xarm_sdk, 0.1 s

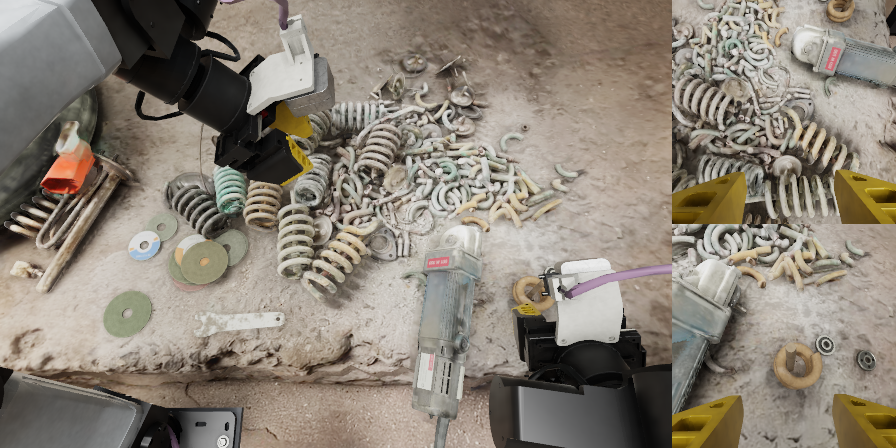R 143 -184 143, 73 -18 -65, 2 -96 29, 45. L 305 114 246, 3 -68 -74, -100 -4 0, 46. Camera 40 77 582, 45 0 -89, 0 -100 0
right.set_servo_cartesian([143.1, -184.4, 142.5, 156.0, -44.2, 18.6])
right.set_gripper_position(409)
left.set_servo_cartesian([304.7, 114.5, 246.0, -179.7, -42.6, -87.8])
left.set_gripper_position(416)

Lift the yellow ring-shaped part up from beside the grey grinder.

right.set_servo_cartesian([144.9, -185.5, 145.6, 155.6, -45.0, 18.9])
right.set_gripper_position(410)
left.set_servo_cartesian([301.6, 113.3, 246.8, -180.6, -43.2, -87.3])
left.set_gripper_position(412)
